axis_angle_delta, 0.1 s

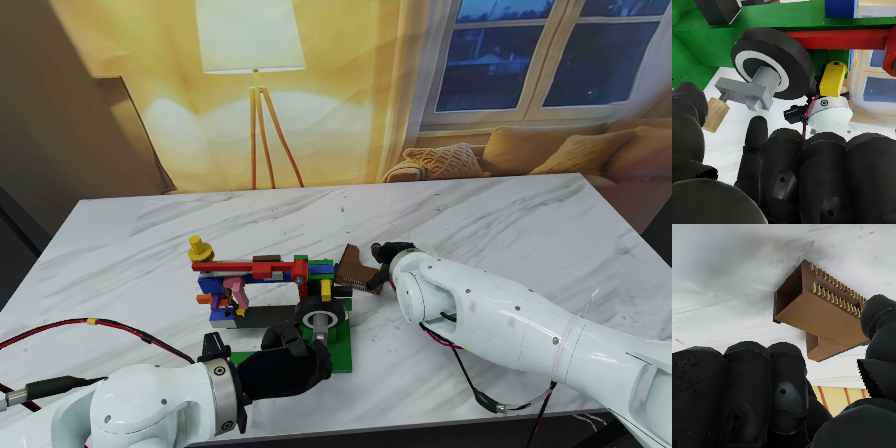R 566 -112 68, 19 51 -84, -95 32 -2, 58, tips -5 -107 212, 14 -174 211, -1 -111 118, 8 -116 107, 22 -114 97. L 351 53 177, 61 -3 -79, 23 -95 22, 42, tips -21 130 201, -9 171 195, -10 125 107, -2 127 93, 8 125 80. Camera 77 -4 704, 72 -1 -70, -4 -100 -2

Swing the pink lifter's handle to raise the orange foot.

right position: 1.7 -0.2 -0.9; rotation: -1.00 -0.01 -0.01 2.8; gripper: 6.0
left position: -0.2 1.0 -0.3; rotation: -0.77 0.39 0.50 9.1; gripper: 4.5; thumb: 0.0 0.0 0.0; index: 0.0 0.0 0.0; little: 0.0 0.0 0.0
